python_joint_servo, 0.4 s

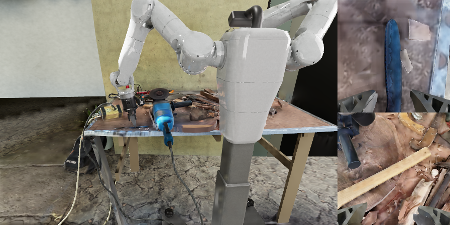R joints -111 55 121 -113 103 19 36, 385 -24 306, 18 59 -79, 98 -19 8, 49. L joints 128 56 -44 -108 -47 -32 -10, 202 466 14, 2 -17 -98, -99 -12 0, 30. Camera -701 355 402, 94 -7 -33, -8 -100 0
right.servo_j([-1.945, 0.964, 2.114, -1.978, 1.800, 0.330, 0.622])
right.gripper.move(0.049)
left.servo_j([2.238, 0.974, -0.765, -1.878, -0.824, -0.556, -0.172])
left.gripper.move(0.030)

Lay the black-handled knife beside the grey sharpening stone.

right.gripper.move(0.050)
left.servo_j([2.245, 0.968, -0.772, -1.876, -0.823, -0.549, -0.166])
